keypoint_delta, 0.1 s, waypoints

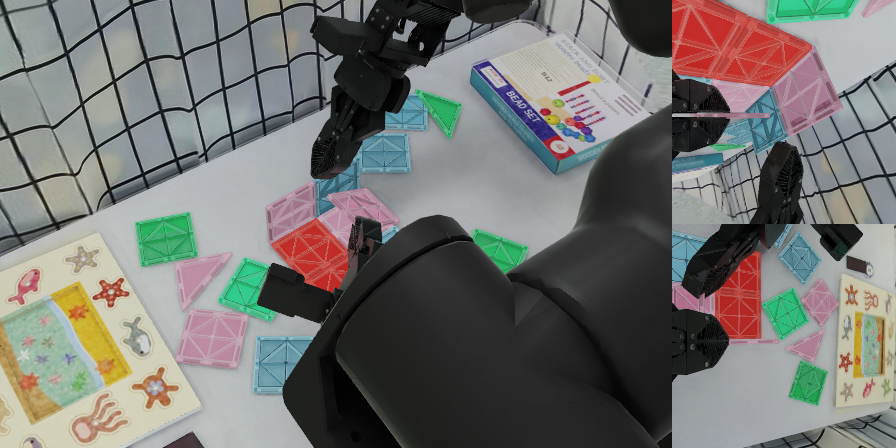R -20 780 740, -47 82 -34, -60 -1 80, 0. L 35 838 687, 0 28 96, 35 -90 26, 6. Camera 872, 0 77 64, 100 0 0

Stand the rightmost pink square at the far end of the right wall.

R502504499502500500502500500 L501502501499506498503495502
